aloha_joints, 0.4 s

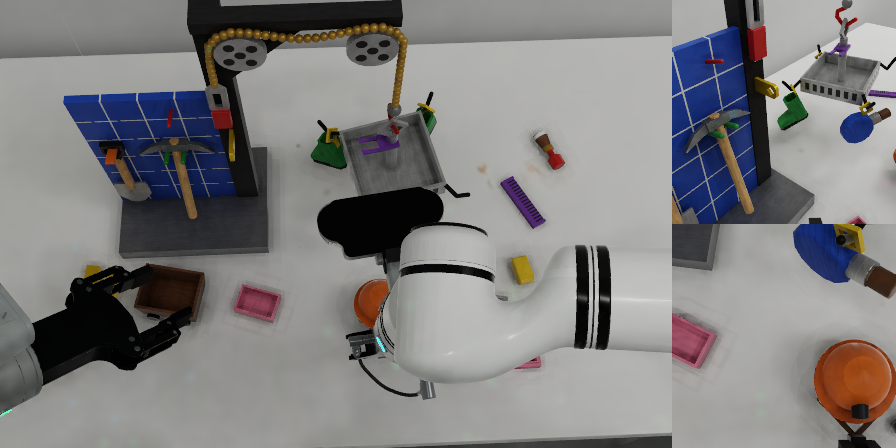R joints 65 117 34 71 47 -74 -105, 286 -12 44, 14 2 -99, 9 -100 -1, 9. L joints 0 -70 -45 -90 28 -21 112, 317 203 142, 52 -62 -59, -76 -65 1, 49. Camera 102 53 794, 39 -2 -92, -6 -100 0
[0.005, -1.228, -0.786, -1.563, 0.488, -0.369, 1.959, 0.79, 1.143, 2.041, 0.585, 1.247, 0.817, -1.296, -1.832, 0.14]

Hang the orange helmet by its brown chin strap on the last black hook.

[0.005, -1.228, -0.786, -1.563, 0.488, -0.369, 1.959, 0.79, 0.986, 1.843, 0.618, 1.619, 0.732, -1.330, -1.512, 0.00]
